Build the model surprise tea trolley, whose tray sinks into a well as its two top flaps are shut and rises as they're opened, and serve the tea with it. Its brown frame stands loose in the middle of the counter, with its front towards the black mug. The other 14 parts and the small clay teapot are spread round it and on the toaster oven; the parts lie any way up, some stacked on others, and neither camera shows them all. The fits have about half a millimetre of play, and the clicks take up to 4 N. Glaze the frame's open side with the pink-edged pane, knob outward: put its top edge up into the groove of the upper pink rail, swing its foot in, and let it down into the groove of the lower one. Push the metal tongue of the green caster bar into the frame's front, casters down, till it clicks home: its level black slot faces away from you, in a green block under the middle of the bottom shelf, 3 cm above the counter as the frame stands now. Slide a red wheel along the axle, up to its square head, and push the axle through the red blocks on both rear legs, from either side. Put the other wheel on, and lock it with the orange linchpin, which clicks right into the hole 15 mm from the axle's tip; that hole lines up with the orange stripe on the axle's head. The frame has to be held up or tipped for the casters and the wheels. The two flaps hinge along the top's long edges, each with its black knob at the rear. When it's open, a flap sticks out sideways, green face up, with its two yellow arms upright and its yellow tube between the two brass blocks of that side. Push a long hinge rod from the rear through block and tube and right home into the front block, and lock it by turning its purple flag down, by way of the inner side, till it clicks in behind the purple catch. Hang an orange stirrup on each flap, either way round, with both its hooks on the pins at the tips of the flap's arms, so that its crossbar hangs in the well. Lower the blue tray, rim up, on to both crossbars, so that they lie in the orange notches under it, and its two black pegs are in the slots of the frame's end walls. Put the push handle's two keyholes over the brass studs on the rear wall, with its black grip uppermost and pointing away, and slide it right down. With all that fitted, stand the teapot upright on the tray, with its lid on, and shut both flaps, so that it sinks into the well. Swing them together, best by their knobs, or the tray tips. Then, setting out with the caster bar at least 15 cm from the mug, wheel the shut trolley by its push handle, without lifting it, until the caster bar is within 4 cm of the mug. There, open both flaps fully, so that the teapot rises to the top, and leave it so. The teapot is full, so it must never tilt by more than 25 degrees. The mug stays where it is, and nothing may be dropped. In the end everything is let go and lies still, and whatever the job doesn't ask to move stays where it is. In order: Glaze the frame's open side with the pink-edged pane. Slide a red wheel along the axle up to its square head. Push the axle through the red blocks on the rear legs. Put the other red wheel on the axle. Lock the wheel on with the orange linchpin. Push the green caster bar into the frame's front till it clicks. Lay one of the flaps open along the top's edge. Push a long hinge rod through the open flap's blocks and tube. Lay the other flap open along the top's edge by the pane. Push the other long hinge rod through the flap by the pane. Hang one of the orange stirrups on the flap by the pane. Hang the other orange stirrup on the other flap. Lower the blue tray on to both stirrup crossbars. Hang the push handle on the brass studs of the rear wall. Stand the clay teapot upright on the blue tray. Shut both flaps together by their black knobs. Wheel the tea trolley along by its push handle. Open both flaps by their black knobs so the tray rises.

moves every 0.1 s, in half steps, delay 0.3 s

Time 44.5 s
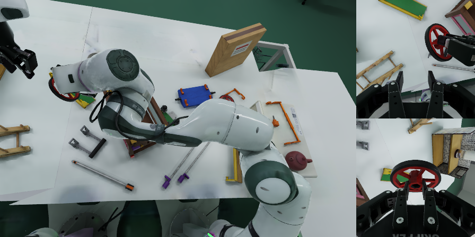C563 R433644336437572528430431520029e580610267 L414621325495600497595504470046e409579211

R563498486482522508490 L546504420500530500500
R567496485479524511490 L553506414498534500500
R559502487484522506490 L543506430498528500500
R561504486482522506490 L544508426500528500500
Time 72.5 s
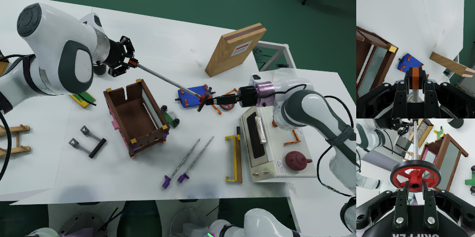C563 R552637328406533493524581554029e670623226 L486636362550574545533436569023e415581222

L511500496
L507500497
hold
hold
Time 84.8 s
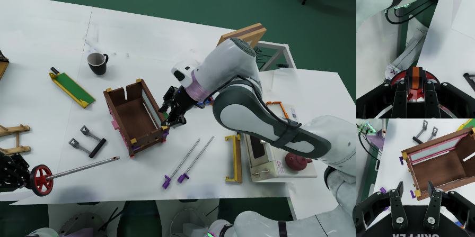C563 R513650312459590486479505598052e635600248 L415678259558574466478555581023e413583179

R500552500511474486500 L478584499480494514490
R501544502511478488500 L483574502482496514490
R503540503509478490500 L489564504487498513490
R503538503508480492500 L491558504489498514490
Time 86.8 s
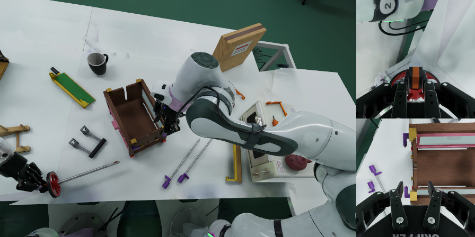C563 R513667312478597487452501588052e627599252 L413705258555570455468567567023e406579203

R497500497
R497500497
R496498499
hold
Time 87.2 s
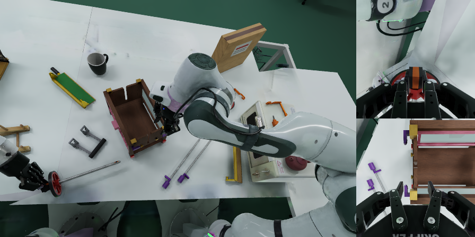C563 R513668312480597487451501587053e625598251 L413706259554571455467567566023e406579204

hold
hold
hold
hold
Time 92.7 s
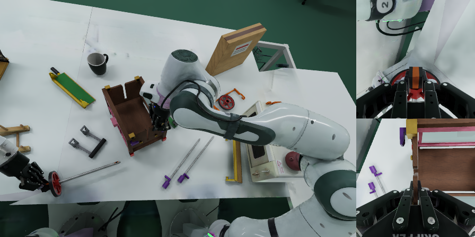C563 R508674313485597479453512587010e617600259 L413706259554571455467567566023e406579204

R491488469499510506490
R494488466499510506490
R494486466499510506490
R495486468497510505490
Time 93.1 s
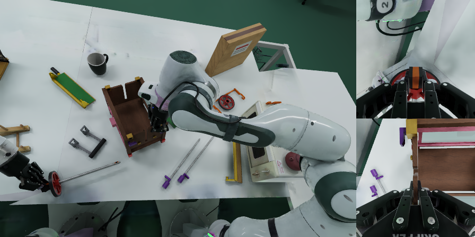C563 R507674311484597479456512589010e617600258 L413706259554571455467567566023e406579204

R496486472497508505490
R497486479497506505490
R498486481497504505490
R498486483497504505490
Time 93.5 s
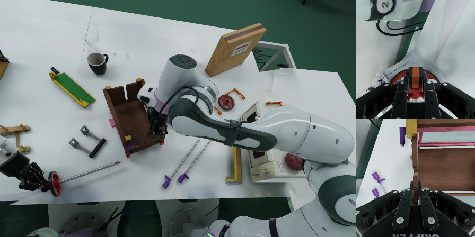C563 R506674309484597480459512590010e617599256 L413706259554571455467567566023e406579204

R498486483497504505490
R497486487499502506490
R496490491
R495492497
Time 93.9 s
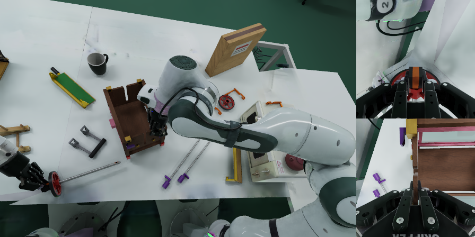C563 R507673307483596480460512591010e618598255 L413706259554571455467567566023e406579204

R493494503
R493494504
R495494505
R495496505
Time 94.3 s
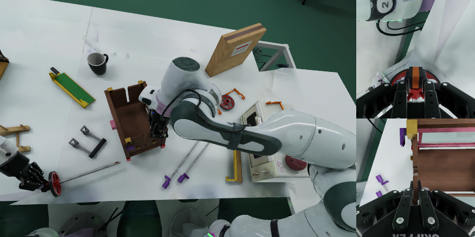C563 R507673306482596479461512591010e619597254 L413706259554571455467567566023e406579204

R497496505
R497498505
R499498506
R499498506
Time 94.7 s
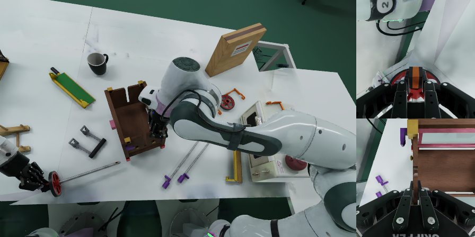C563 R506672306482596480461512591010e619597253 L413706259554571455467567566023e406579204

R499498506
R499498504
hold
hold
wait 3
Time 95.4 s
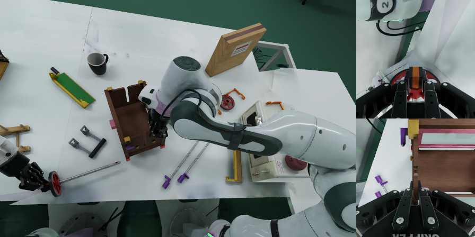C563 R506672306481596480460511591010e619597253 L413706259554571455467567566023e406579204

L505500503
L510500509502500499490
L514502511
L517502514503498497490
L521504517503498497490
L522504520505498497490
L519506517
L513508513
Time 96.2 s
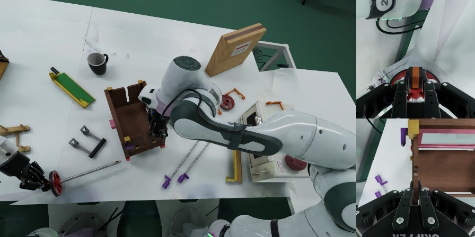C563 R506672306481596480460511591010e619597253 L414706259556570456468567567023e406579204

L509508513
L507508512
L507508512
L506508510
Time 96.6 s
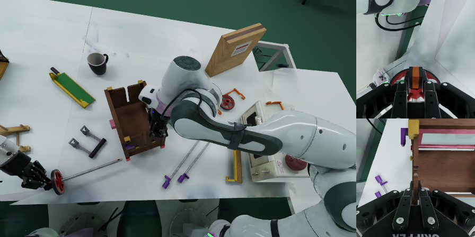C563 R506672306481596480460511591010e619597254 L415705260557570457468567567023e406579204

L504508507
L501506504
L500506502
L498504500
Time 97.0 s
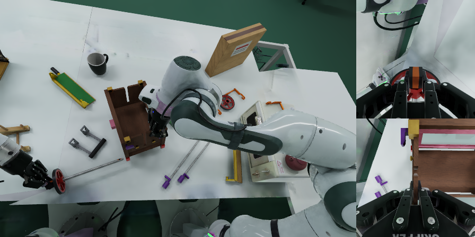C563 R506672306481596480460511591010e619597254 L416705261557570458468566568023e406579204

hold
hold
hold
hold
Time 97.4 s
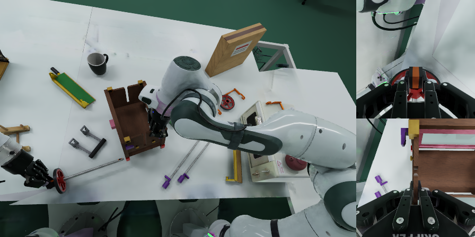C563 R506672306481596480460511591010e619597254 L416706261557571458468566568023e406579205

hold
L502498500
L504496499500498502490
L504496499
L504496499
L504496499
L502496499
L502496499
L502496499
L500496498
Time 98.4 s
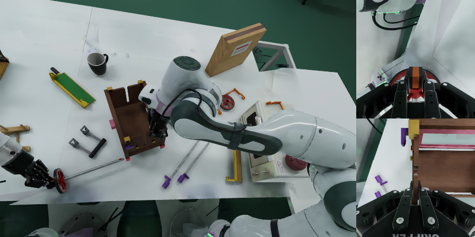C563 R506672306481596480459511591010e619597254 L417706262557571458468566568023e406579205

L500496498
L501498496
L501500496
L501500494
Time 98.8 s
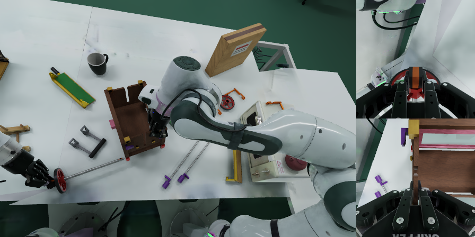C563 R506672306481596480459511591010e619597254 L417706262556571458467566567023e406579205

L501500496
hold
hold
hold
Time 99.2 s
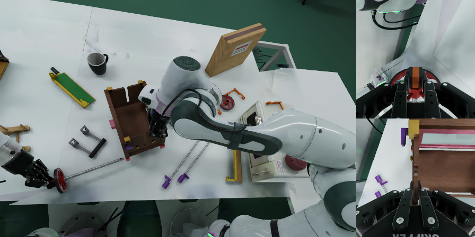C563 R506672306481596480459511591010e619597254 L417706262556571458467566568023e407579204

hold
L506500501
L512500503
L517500506
L519502507
L519502507
L519504509
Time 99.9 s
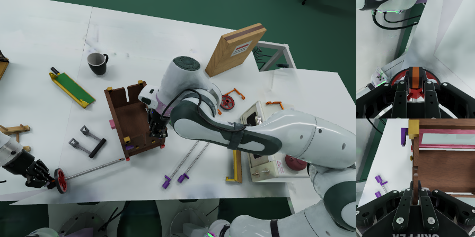C563 R506672306481596480460511591010e619597254 L418706262556571458467566568023e407579204

L515504508
L509504506
L505504505
L503506505
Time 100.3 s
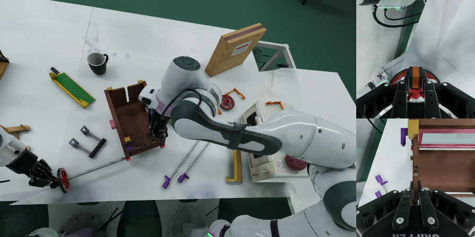C563 R506672306481596479460512591010e619597254 L421705262557571458467566567023e407579204

L503504505
L501504502
L500504502
L498504501
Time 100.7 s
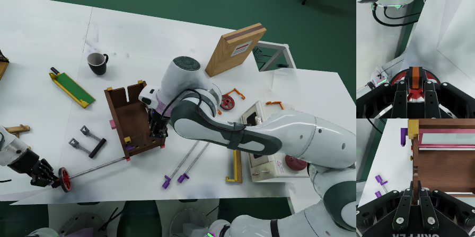C563 R506672306481596479460512591010e619597254 L421706262557571458467566567023e407579204

L498504500
L498504500
L498504500
hold
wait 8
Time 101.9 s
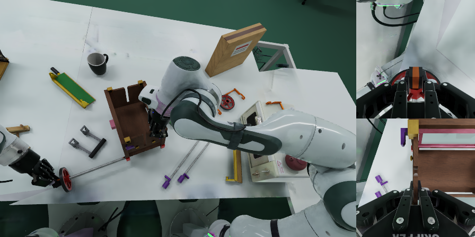C563 R506672306481596480460512591010e619597254 L421706263556571458467566567023e407579204

hold
L509494506498500500490
L520490509
L539490517501500502490
L558488526505500505490
L575488532511500507490
L582488536517500508490
L584488536519500509490
L585488532520498509490
